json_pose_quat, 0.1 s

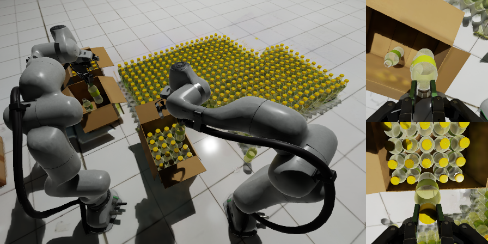R 319 -39 359, 0 1 -100, 91 42 0, 30. L 603 532 354, 1 0 -100, -52 -85 0, 25. Camera -236 -65 1104, 59 1 -80, 2 -100 0
{"right": {"position": [0.319, -0.039, 0.359], "rotation": [0.003, -0.539, -0.842, -0.003], "gripper": 0.030}, "left": {"position": [0.603, 0.532, 0.354], "rotation": [0.000, 0.963, -0.269, 0.004], "gripper": 0.025}}

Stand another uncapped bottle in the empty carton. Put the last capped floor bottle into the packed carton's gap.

{"right": {"position": [0.321, -0.041, 0.334], "rotation": [0.000, -0.536, -0.844, 0.000], "gripper": 0.000}, "left": {"position": [0.605, 0.535, 0.314], "rotation": [0.001, 0.963, -0.270, 0.001], "gripper": 0.000}}
